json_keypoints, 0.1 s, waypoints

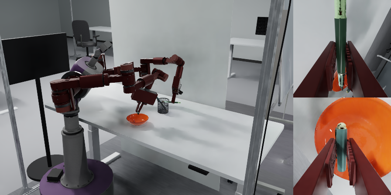R 369 7 98, -38 -3 -93, 87 34 -36, 11. L 608 84 145, -17 -58 -80, -5 -80 59, 10. Camera 602 -1715 827, -9 93 -34, 99 10 0
{"right": {"points": [414.1, 11.2, 209.0, 355.5, 1.8, 103.5, 382.6, 12.3, 92.1]}, "left": {"points": [628.2, 153.7, 240.8, 607.6, 72.1, 153.9, 608.9, 96.0, 136.3]}}

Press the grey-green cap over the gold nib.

{"right": {"points": [408.0, 2.9, 226.9, 380.4, 15.3, 110.3, 396.4, 27.2, 109.5]}, "left": {"points": [628.2, 154.1, 241.2, 607.7, 76.5, 151.5, 608.6, 92.6, 139.6]}}
